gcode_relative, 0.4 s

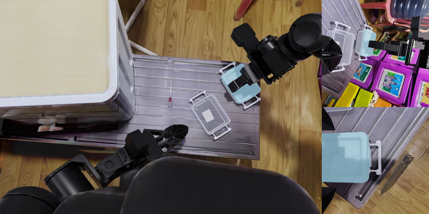R 399 -213 58, 0 0 -100, 58 -81 0, 90. L 212 -16 142, 51 -79 -34, -80 -58 17, 0. Camera 146 43 832, 19 2 -98, 8 -100 0

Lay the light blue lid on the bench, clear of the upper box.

T1 G91 G1 X0.3 Y0.7 Z-4.7 A0.0 B0.0 C0.0 S94.4
